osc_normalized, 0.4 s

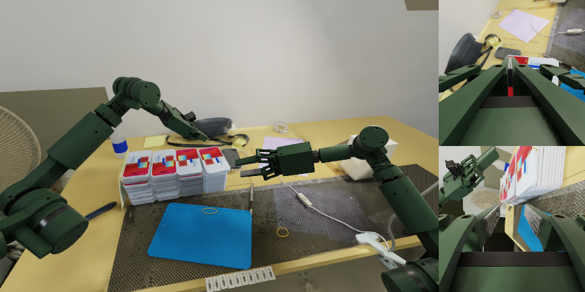R 641 -74 185, 18 93 -33, 12 -35 -93, 47. L 789 59 215, 51 -50 -70, -82 -52 -23, 0. Base. Head 0 32. Camera 106 1 608, 85 0 -53, 0 -100 0

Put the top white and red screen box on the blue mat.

[0.000, 0.000, 0.000, 0.000, 0.000, 0.000, -0.11, 0.000, 0.000, 0.000, 0.000, 0.000, 0.000, 1.00, 0.120, 0.019, -0.012, 0.000, 0.000]
